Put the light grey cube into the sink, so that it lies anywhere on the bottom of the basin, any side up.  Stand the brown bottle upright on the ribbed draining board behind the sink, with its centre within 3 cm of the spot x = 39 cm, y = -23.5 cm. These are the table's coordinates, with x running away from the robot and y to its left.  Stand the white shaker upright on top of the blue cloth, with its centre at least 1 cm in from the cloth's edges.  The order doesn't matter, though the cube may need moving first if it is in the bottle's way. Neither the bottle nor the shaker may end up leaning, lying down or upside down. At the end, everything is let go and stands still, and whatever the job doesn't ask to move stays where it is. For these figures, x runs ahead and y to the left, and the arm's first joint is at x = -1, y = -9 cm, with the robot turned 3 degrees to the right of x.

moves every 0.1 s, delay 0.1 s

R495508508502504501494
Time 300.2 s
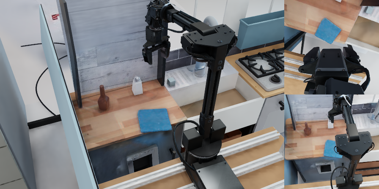C541 R508630437503600491423497436056

R491519518504509502494
R487524523506511503500
R487529524506511502500
R487527523505510502500
R486528522505510502500
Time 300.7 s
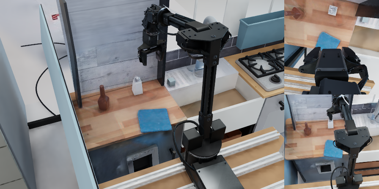C541 R504638445498600500414499448051

R485529524506510502500
R485529524506509502500
R491521516503506500500
R492522514503505500500
R491524517505506500500
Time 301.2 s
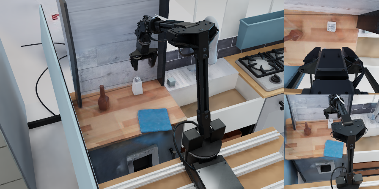C541 R498648454495600508408498460051

R492524516503505499500
R495518511502503499500
R497515509
R498515507
R499516507501502499500
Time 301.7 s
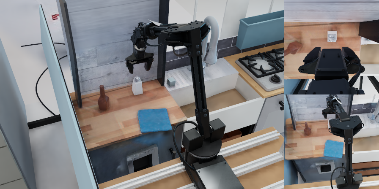C541 R494656459494599514406499467051

R499514506
R500510506
R500509505
R500511505
R500512504
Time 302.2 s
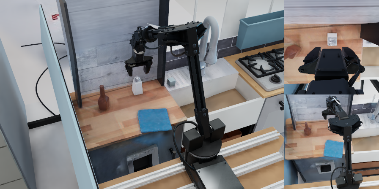C541 R493660461494599514405499468051

R501513503
R500508504
R500505503
R501504503
R501504503
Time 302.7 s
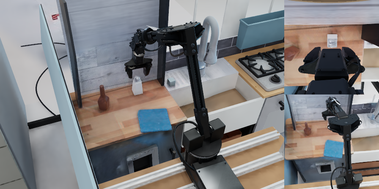C541 R493663461494599514405499468051

R501504503
R500503502
hold
hold
hold
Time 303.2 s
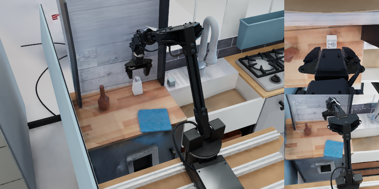C541 R493664462495599515405500468051

hold
R499508502
R498517505
R498522505
R498524503
R499518503
R500513501
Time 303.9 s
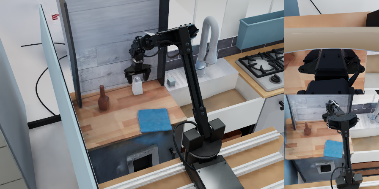C541 R492672464495599515405500468051

R499506501501500500460
R499502500501500500460
R500500500500500500464
R500500499499500500474
R500501499499500500474
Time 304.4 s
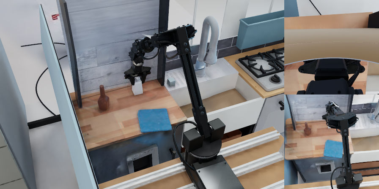C541 R492674465495599516405501469027

R501500499500500500474
R501491499
R501484497
R501473496
R501462497
R500474499
R500490500
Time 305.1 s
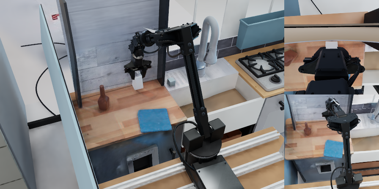C541 R492665463495599515405500469027

R501497500
R501498500
R501497500
R501497500
hold
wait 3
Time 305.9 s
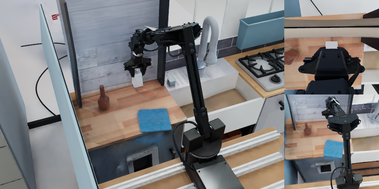C541 R492664463495599516405500468027

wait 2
R504501491499506500490
R507501482499513500490
R510500476500516500490
R510502472500516500490
R509502470500515500490
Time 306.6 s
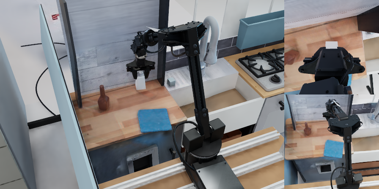C541 R496663457499599516401500488027

R509502470500515500490
R510503470500516500490
R510503471501516500490
R510504469500516500490
R510505468500516500490
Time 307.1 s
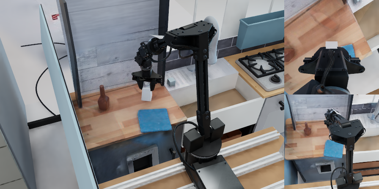C541 R502664444504599516402501518027

R510508470500514500490
R508510474499511500490
R507508479500508500490
R504510487500504500490
R502513492500502500490
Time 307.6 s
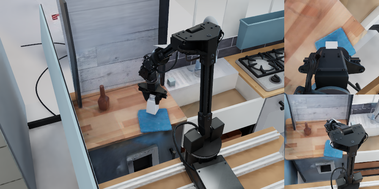C541 R507667431508599515410501543027

R501514494
R501512493499501499490
R501510493
R501509495
R501510496
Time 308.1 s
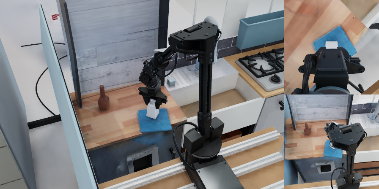C541 R507670430508598516411500546027

R501511496
R501512496
R501509496
R501505496
R501504496
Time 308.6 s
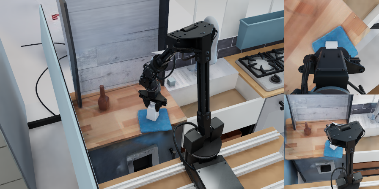C541 R507673430508598516411500546027

R501504496
R501504496
R501504496
R500503497
R500503497
R500502498
R500502498
R501502498
hold
R500501498
hold
R501501499499500500514
R501501499499500500513
R501501499499500500510
R498497504
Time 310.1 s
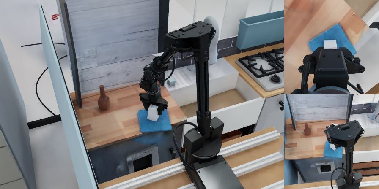C541 R508675428510598514411502545038

R498496504
R499497504
R499488501501500500512
R498478499501500500512
R497471499501500501506
